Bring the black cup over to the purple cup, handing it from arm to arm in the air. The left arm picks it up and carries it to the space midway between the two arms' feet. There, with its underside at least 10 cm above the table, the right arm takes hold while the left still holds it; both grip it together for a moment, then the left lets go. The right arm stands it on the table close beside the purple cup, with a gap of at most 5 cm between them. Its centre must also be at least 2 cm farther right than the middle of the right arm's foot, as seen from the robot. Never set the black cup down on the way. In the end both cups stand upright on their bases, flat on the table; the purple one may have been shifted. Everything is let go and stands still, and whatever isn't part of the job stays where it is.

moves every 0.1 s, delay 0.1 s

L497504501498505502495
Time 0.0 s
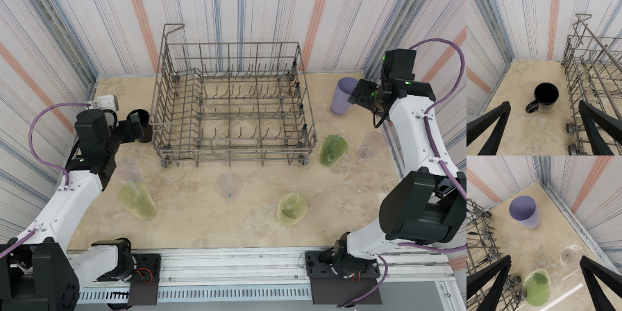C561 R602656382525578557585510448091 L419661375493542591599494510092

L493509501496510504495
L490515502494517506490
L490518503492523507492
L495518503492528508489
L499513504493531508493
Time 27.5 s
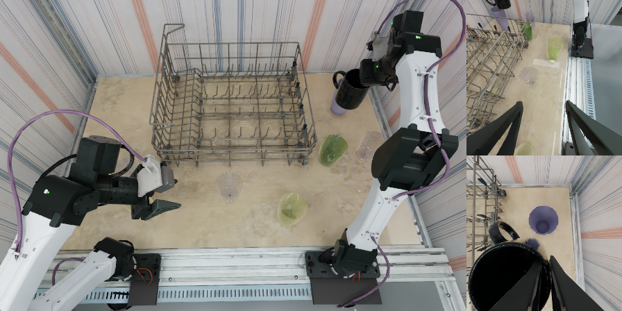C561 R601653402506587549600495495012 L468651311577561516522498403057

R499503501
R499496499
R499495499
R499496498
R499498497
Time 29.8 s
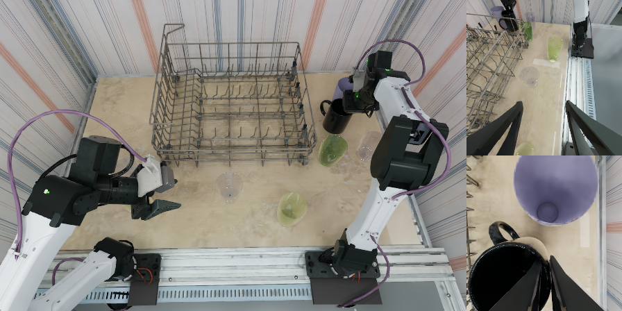C561 R599685400504591541600497496012 L468651311577561517523498403057

R500507508508500498490
R501505508508500499490
R501505506507500499490
R500506504506500499490
R500506503504500499490
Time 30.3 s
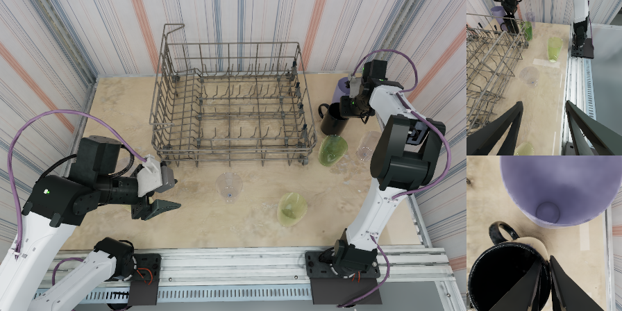C561 R599690402505589545600497496012 L468651311577561517523498403057

R500502503504500499490
R500503503504500499490
R500506502503500500490
R500510500
R499508500
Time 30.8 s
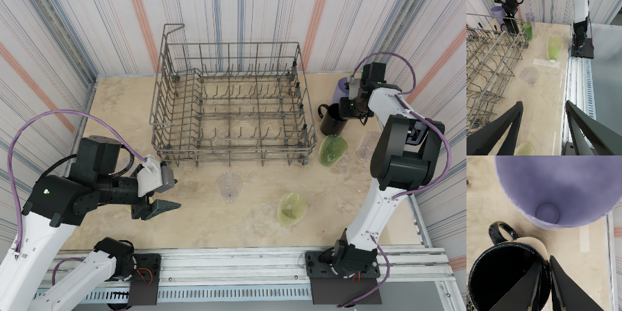C561 R599691402505589546600496496012 L468651311577561517523498403057

R499507500
R499507500
R499507499
R499507499
R499507498
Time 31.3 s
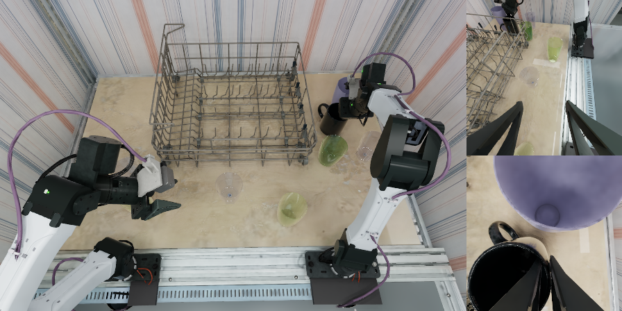C561 R599692403505588548600496496012 L468651311577561517523498403057

R499507497
R499508498
R499508498
R499507498
R499507497
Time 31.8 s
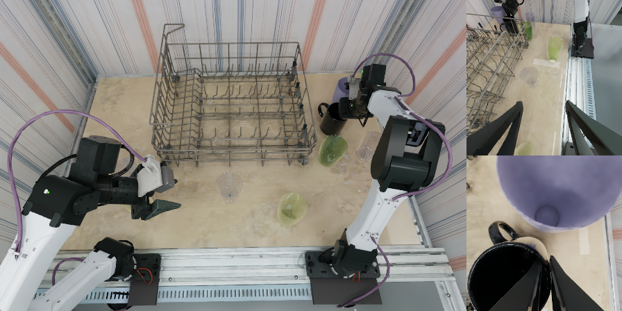C561 R599691403506587549600496496012 L468651311577561517523498403057

R499508497
R499508497
R499507497498500500539
R499507497498500500539
R499507496497500500528
R499503498
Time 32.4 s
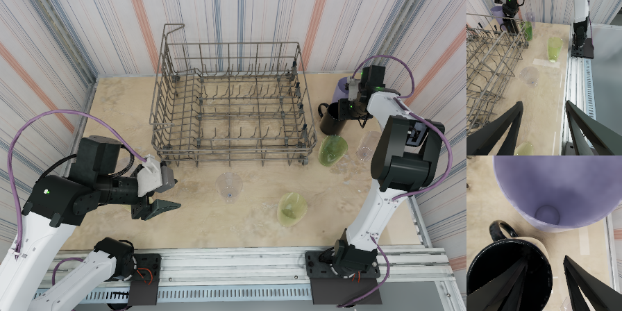C561 R599692403506586550600496495049 L468651311577561517523498403057

R499503497
R499503497
R499503497
R499493495
R499483493
R499470490
R499457489
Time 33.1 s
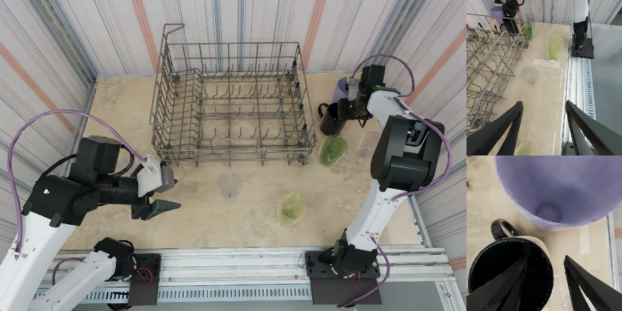C561 R599692402505588548600496496049 L468651311577561517523498403057

R500445491
R501436492504500499500
R501432492505500499500
R501434491505500499500
R501444491504500499500
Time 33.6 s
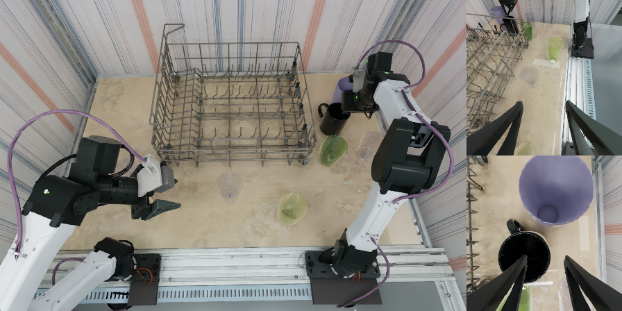C561 R598680400505589545600497496049 L468651311577561517523498403057

R501453490503500499500
R501464491503500499500
R501469492504500499500
R501472494505500499500
R502471496506500499500
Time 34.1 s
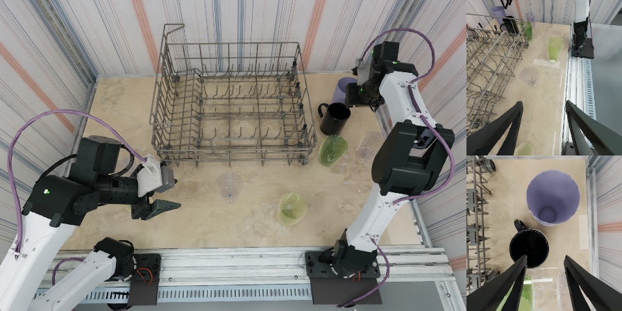C561 R598674399504590543600497496049 L468651311577561517523498403057

R502471497506500499500
R502471498506500499500
R502473499506500499500
R502480500505500499500
R502491500
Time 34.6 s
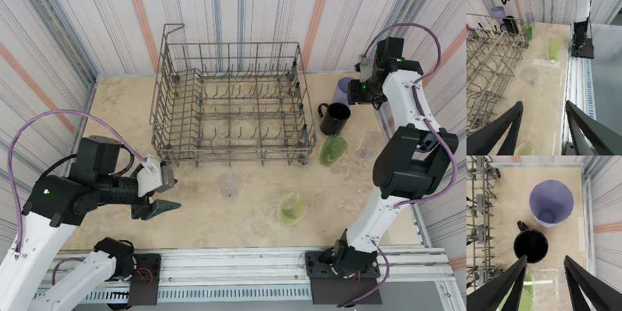C561 R598667398505588547600496496049 L468651311577561517523498403057

hold
R500505501
R500505501
R500505501
R500505501
R500504501
R500504501
R500504501
R500504501
R500504501
R499504501
R500504501
R500504501
R500503501
hold
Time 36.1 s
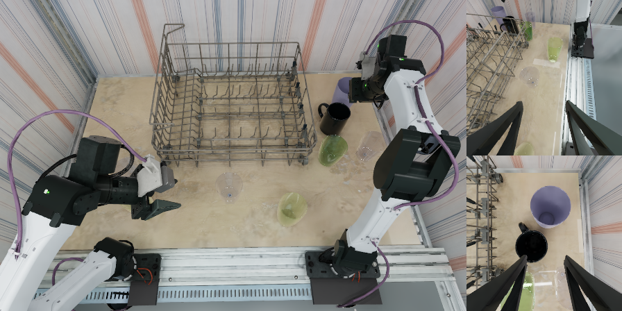C561 R598666398505587548600496496049 L468651311577561517523498403057

hold
hold
hold
hold
hold
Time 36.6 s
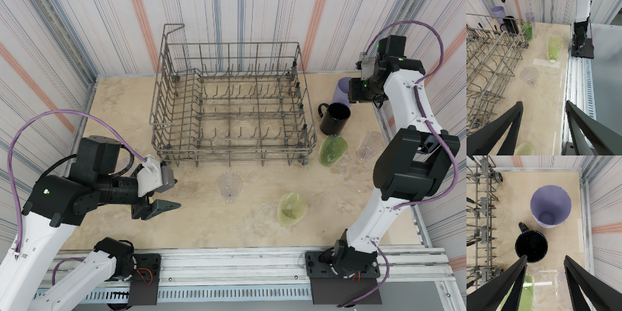C561 R598666398505588548600496496049 L468651311577561517523498403057

done
